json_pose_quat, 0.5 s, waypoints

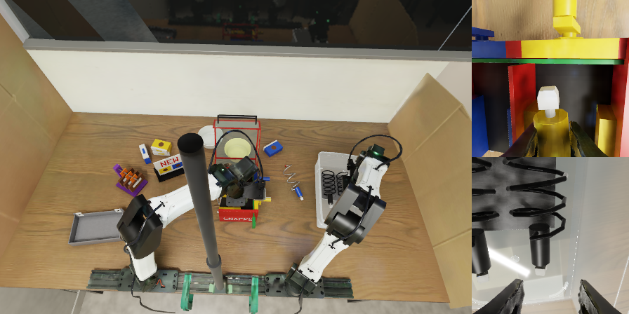R 317 -487 98, -2 -14 -99, -10 -99 14, 39. L 278 -60 138, 23 -25 -94, -97 -2 -24, 22. Camera -112 -36 1008, 54 0 -84, 3 -100 2
{"right": {"position": [0.317, -0.487, 0.098], "rotation": [0.071, 0.996, -0.048, -0.006], "gripper": 0.039}, "left": {"position": [0.278, -0.060, 0.138], "rotation": [0.004, 0.692, -0.701, 0.174], "gripper": 0.022}}

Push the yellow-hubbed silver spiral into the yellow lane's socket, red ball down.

{"right": {"gripper": 0.040}, "left": {"position": [0.276, -0.054, 0.134], "rotation": [-0.003, 0.695, -0.698, 0.172], "gripper": 0.000}}
